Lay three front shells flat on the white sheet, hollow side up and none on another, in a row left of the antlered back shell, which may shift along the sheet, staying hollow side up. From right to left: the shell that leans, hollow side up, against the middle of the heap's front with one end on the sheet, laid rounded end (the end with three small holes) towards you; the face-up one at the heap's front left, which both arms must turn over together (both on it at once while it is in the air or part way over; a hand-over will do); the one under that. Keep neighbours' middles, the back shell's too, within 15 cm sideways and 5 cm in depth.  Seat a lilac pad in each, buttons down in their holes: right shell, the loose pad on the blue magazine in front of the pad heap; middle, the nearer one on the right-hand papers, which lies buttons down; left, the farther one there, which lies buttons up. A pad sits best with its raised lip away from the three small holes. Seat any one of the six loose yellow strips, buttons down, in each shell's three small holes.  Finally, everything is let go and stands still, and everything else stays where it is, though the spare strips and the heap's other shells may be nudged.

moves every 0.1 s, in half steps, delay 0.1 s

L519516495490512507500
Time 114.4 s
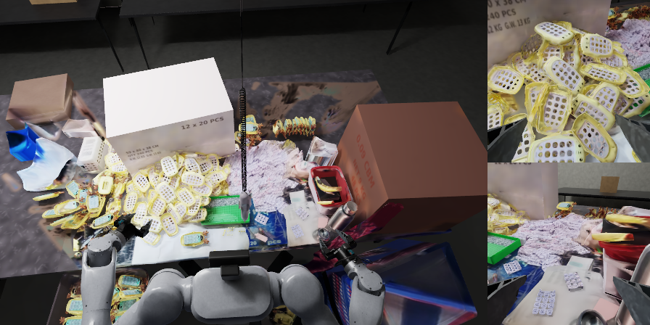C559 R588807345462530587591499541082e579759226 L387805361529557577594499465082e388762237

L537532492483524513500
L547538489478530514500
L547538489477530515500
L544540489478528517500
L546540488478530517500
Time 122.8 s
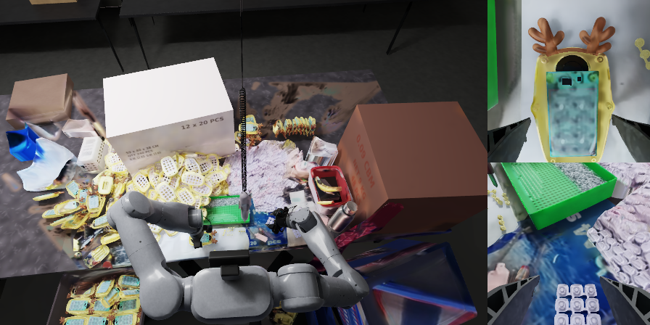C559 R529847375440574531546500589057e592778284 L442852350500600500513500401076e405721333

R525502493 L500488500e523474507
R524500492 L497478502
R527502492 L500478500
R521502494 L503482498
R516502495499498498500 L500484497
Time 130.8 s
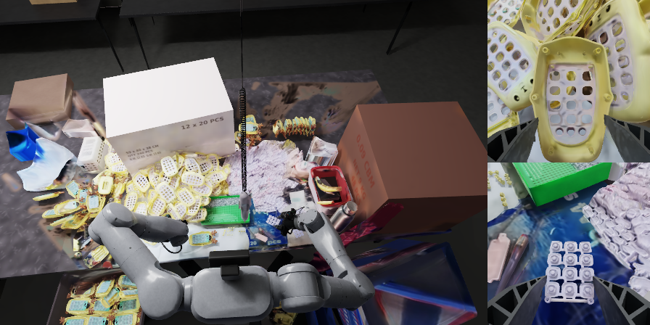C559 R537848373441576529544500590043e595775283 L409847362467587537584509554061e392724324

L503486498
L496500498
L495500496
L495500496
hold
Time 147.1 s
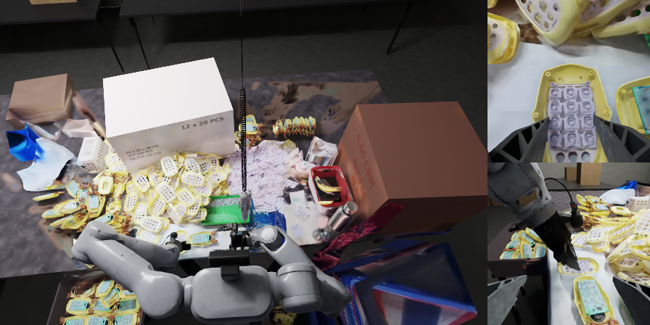C559 R465815338406534506507500600082e579789279 L420853346498586550600500505041e381729311

Le509496516
Le508496514
hold
hold
hold
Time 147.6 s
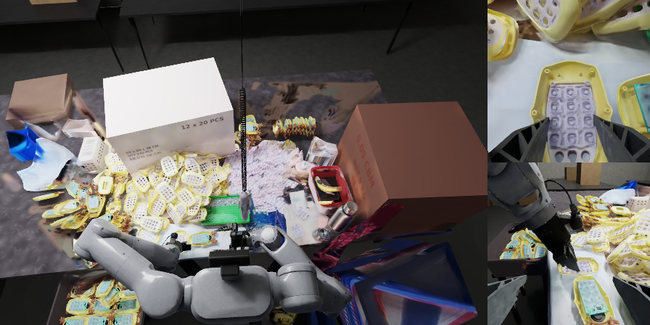C559 R465815338406534506507500600082e579789279 L420854345498587550600500505041e382729312

L499500498
hold
hold
Le510496513
Le510496513
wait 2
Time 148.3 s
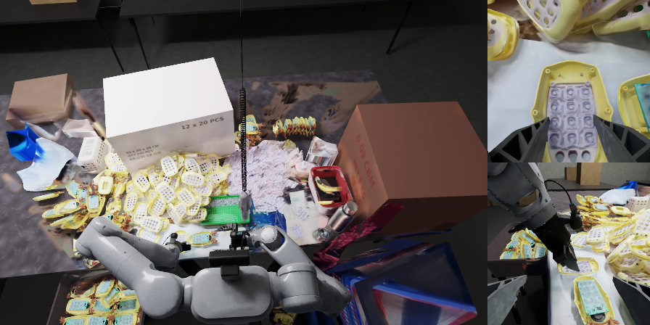C559 R465815338406534506507500600082e579789279 L420854345498586550600500505041e383729314

hold
L502502499500500500514
L502500499500500500507
hold
hold
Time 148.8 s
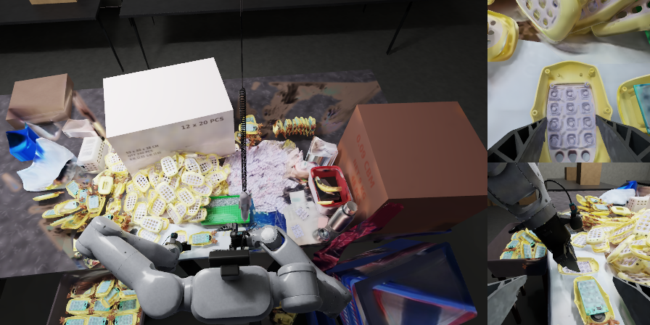C559 R465815338406534506507500600082e579789279 L420854346498586550600500505045e383728314

hold
L499478498
L499454498
L499462506
L500484507
hold
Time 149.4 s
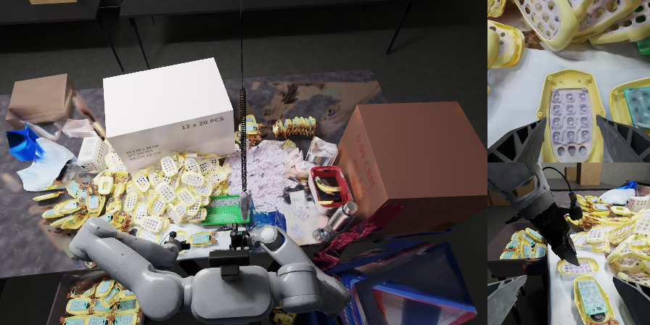C559 R465815338406534506507500600082e579789279 L420848345498587550600500505046e382723311

hold
hold
L489492509495514504530
L478486514493530508530
L468480524494536509518
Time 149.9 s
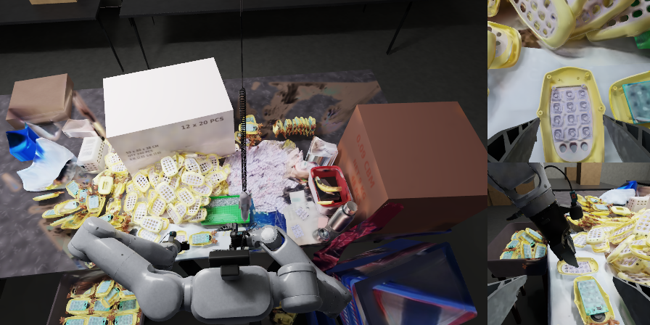C559 R465815338406534506507500600082e579789279 L419848345500588547600501497066e382721311

L467480523494536509500
L467478526496534511500
L465480524493534510500
L467482523493536510500
L465482524496536511500e515468503
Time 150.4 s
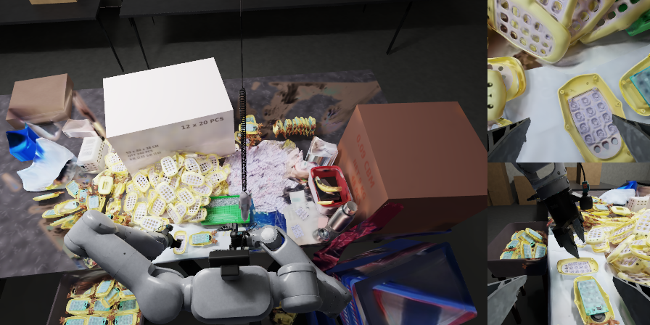C559 R465815338406534506507500600082e579789279 L412843349508592539593507465077e386709312

L466484521496536511500e515474503
L466486521496534511500
L467486523494536512500
L466486521494536512500
L467488523497536512500
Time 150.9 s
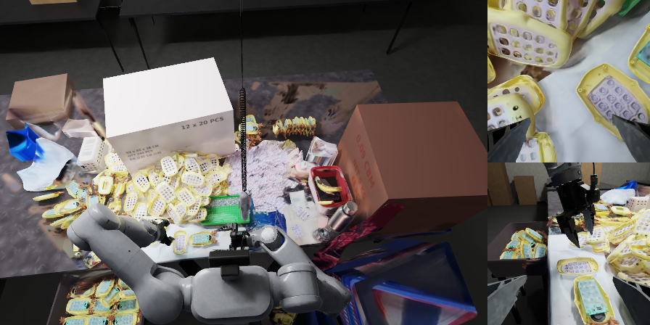C559 R465815338406534506507500600082e579789279 L405840353512594531575511435077e391703315

L467490520497536512500
L469492522499536511500
L469494519499536511500e510498510
L469496516497536512500e510500510
L469496519499534511500
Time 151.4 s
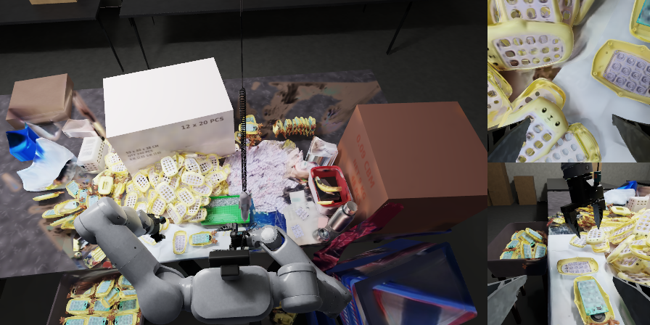C559 R465815338406534506507500600082e579789279 L397838357511596524548516414077e396701318

L470496520499536511500
L469500516500536513500
L471502517501536512500
L471502517501536512500
L469502519503536513500
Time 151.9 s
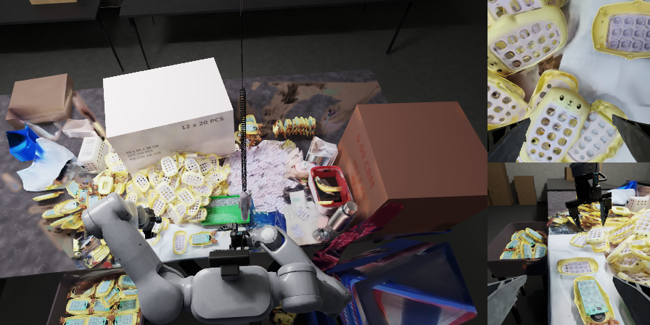C559 R465815338406534506507500600082e579789279 L390837362509597521516519403077e399702322

L471504517503536513500
L483504508500520507500e498508504
L486502508499516506500e496506501
L484502512502522506500
L484502515502522506500
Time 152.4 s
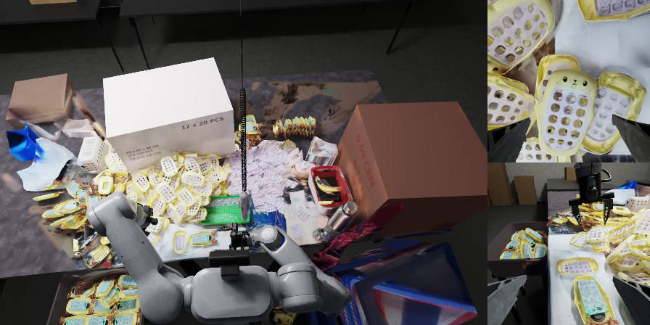C559 R465815338406534506507500600082e579789279 L384838365505598520490521403077e401703324

L491502504501512504500
L492502506501510504500
L491502504501512504500
L490502507501514504500
L489502506501514504500
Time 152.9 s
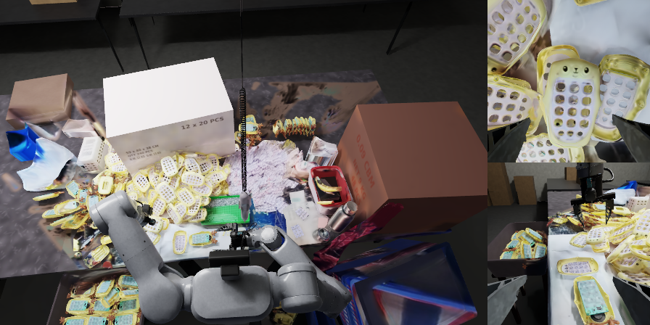C559 R465815338406534506507500600082e579789279 L382838366504598521476521405077e402705326

L490500507501514504500
L492500503500510503500
L497500502
hold
hold
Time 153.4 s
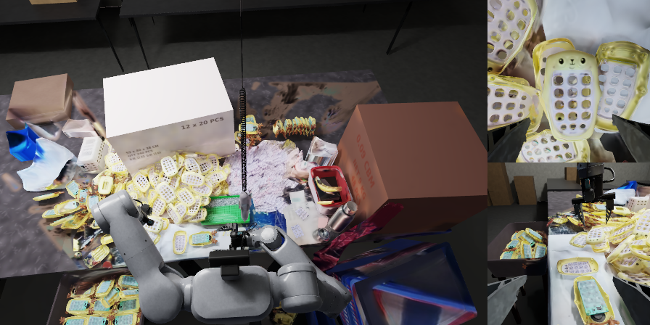C559 R465815338406534506507500600082e579789279 L380838367503598521468520407077e402706327

hold
L500520503503500498500
L498540504508500497500
L500542500
L500534500
L500526507
L500526507
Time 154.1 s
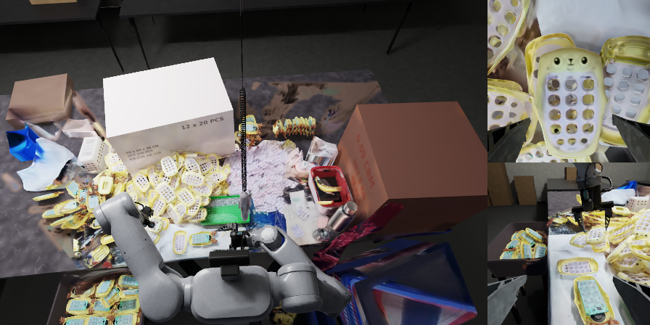C559 R465815338406534506507500600082e579789279 L380846368504597524468524408077e400712328

L501516504500500500494
L501506502500500500494e490504493
L501500502500500500488e490500493
L500498503502498499488
L500498503502500499488
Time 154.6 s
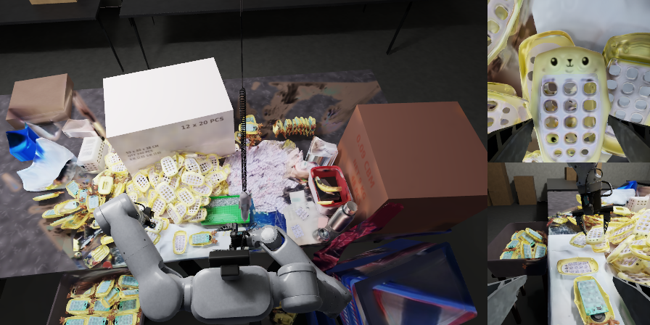C559 R465815338406534506507500600082e579789279 L380849369504597523468524408066e399715328

L500498503500500500488
L500500500500500500494
L500500500500500500494
L501470502500500500494
L501440502500500500504
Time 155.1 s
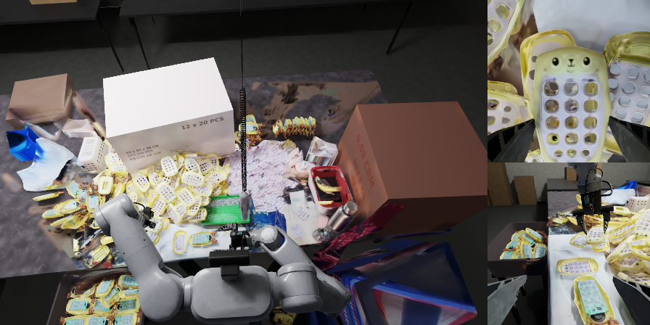C559 R465815338406534506507500600082e579789279 L380848369504597524468524408064e399714328

L500454503
L500484500
L501500494
L499500496
hold
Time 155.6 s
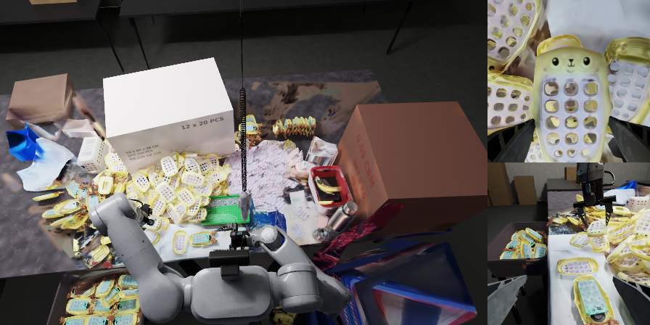C559 R465815338406534506507500600082e579789279 L380841369504597524468524408064e400707326

L499502496
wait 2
L523490485496496498500
L548478471492492499500
L561470471492492499500
L541480484
L539482482496496498500
L551478474493492498500
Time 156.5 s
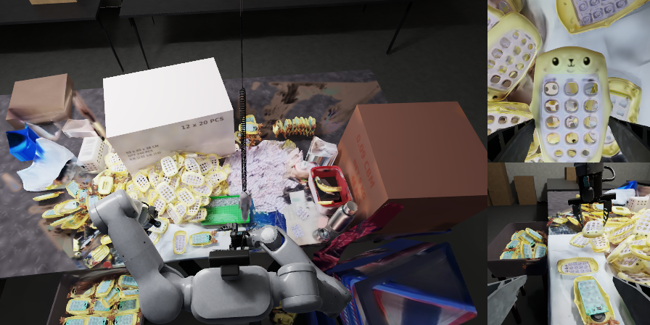C559 R465815338406534506507500600082e579789279 L390837363504598518474519405064e403701325

L563474470490492497500
L541482484494496499500e503478488
L541484484496496498500e499482486
L552482475495492496500
L565478470492492496500
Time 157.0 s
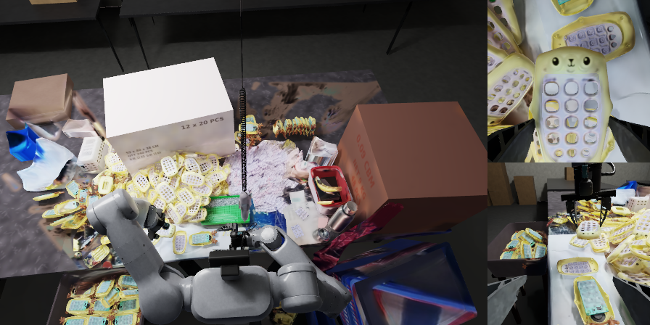C559 R465815338406534506507500600082e579790279 L401832356505599512481512403064e405695322

L542484483494496499500
R478508501 L541488481493496498500
R457516503 L552488473492492496500
R450516503 L561486471492492496500
R465508504 L541490481496496498500
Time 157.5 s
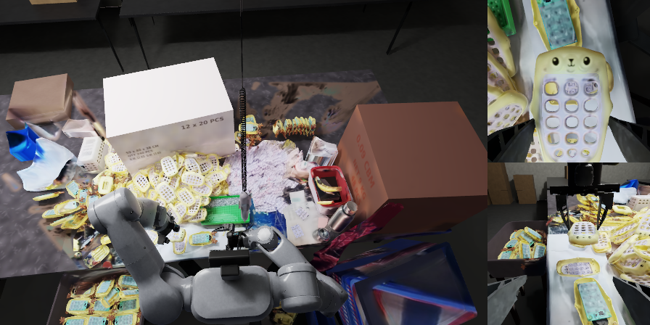C559 R460817339406534506507499600082e576792280 L414829348507600505488505401064e409690321

R472506503 L533494484496498498500e495496494
R472508503 L532494486496496498500e492498493
R474508502 L535494486496496498500
R478508504 L527494489497496500500
R482506503 L521496491
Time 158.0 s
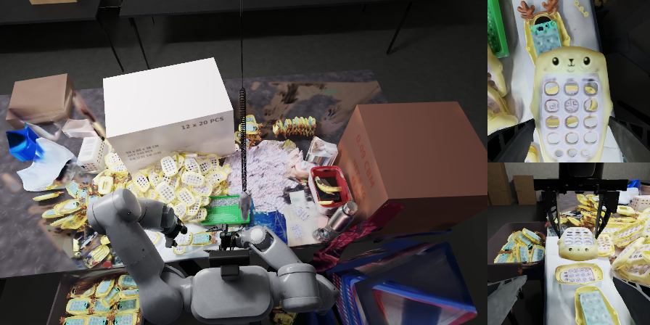C559 R454819339406534506507499600082e570795282 L423827344508600501491501400064e409689320

R486504501 L515496493499498498500
R488504501 L514498495
R491506502 L510498497
R491504502 L510498497499498498500
R491504502 L512498499
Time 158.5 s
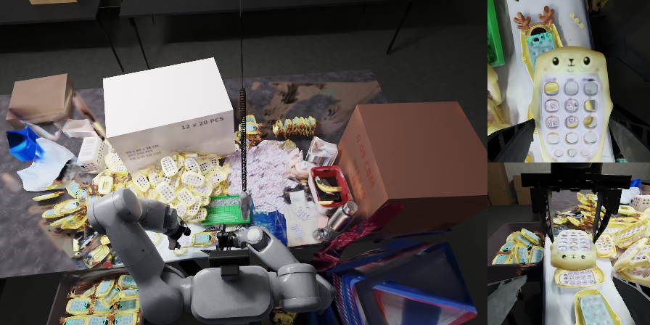C559 R451820339406534506507499600082e568796282 L426827342509600499493500400064e410688320

R491504502 L512498499
R492504503 L509498498
R496502501 L503498500
hold
hold
